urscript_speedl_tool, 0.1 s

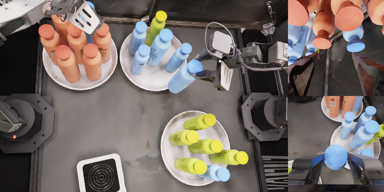R 254 584 240, -62 77 13, 20 -1 98, 43. L -56 586 381, 38 83 42, -73 -1 68, 65. Camera 846, 17 96 24, 99 -17 0

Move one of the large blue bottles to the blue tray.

speedl(in_tool([0.102, 0.049, 0.090, -0.05, 0.03, 0.09]), a=5) # right
rq_move(255) # right
speedl(in_tool([0.000, 0.000, 0.000, 0.00, 0.00, 0.00]), a=5) # left
rq_move(1) # left
